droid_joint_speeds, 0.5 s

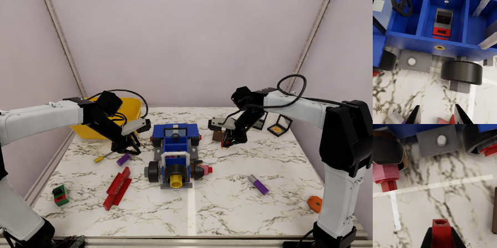R joints 26 112 93 -58 -23 -54, 352 -161 111, 2 44 -90, 99 -14 -4, 16. L joints -24 94 71 -46 30 47, 303 179 131, 9 -57 -81, -97 -23 5, 37. Camera -161 -1 647, 76 0 -65, 0 -100 1

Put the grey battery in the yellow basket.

[-0.28, -0.06, -0.31, 0.19, -0.05, -0.15, 1.00, -0.26, 0.30, 0.44, -0.17, -0.11, -0.05, 0.60]
